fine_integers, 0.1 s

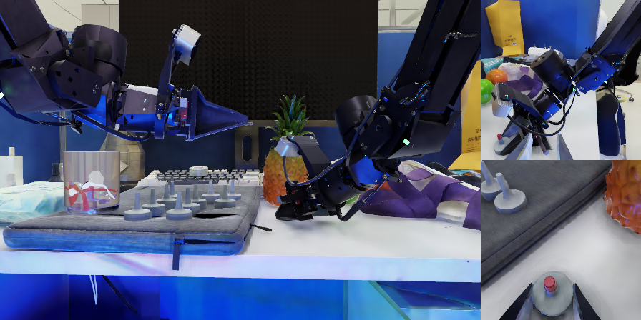R 541 -95 9, 66 56 -50, 64 -76 -1, 32. L 420 -12 153, 19 -98 -8, -98 -19 2, 22. Camera -25 -14 116, 100 -1 -3, -1 -100 0
54128,-9548,931,-23123,-8397,-13225,3159,42048,-1242,15281,14218,-11486,12867,2168

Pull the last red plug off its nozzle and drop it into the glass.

52778,-9397,5025,-22612,-9166,-12903,0,42049,-1237,15290,14223,-11487,12869,2196
